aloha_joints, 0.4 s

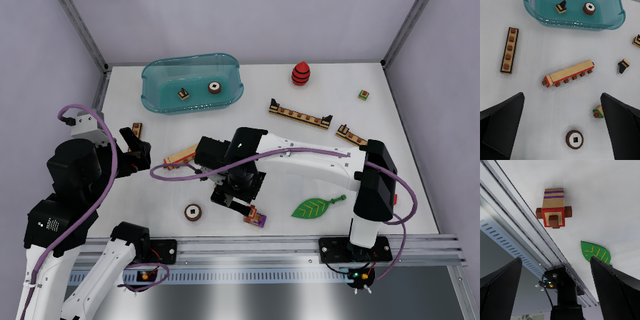R joints 69 105 92 -74 -1 3, 105 -6 143, 0 7 -100, 92 -39 -3, 74. L joints -16 26 53 -50 -12 -20, 187 279 284, 93 -5 -38, 5 -97 25, 86. Camera -165 17 872, 48 0 -88, -1 -100 -1
[-0.274, 0.459, 0.932, -0.867, -0.206, -0.350, 1.00, 1.209, 1.830, 1.613, -1.296, -0.018, 0.055, 0.86]

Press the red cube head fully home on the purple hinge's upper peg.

[-0.274, 0.459, 0.932, -0.867, -0.206, -0.350, 1.00, 1.232, 1.863, 1.573, -1.278, 0.000, 0.025, 0.86]
